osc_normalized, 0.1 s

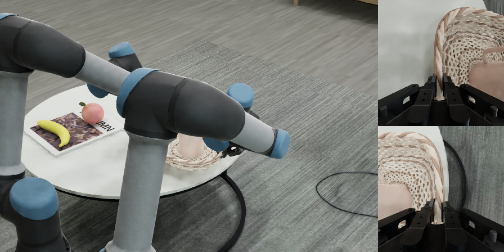R 578 85 80, 23 37 -90, 7 -93 -37, 9. L 576 337 84, 25 -36 -90, -1 -93 37, 8. Camera -728 -910 1120, 65 57 -50, 66 -76 0

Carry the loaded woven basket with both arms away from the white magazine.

[0.000, 0.002, -0.026, 0.000, 0.000, 0.000, 0.99, 0.001, 0.001, -0.026, 0.000, 0.000, 0.000, 0.99]
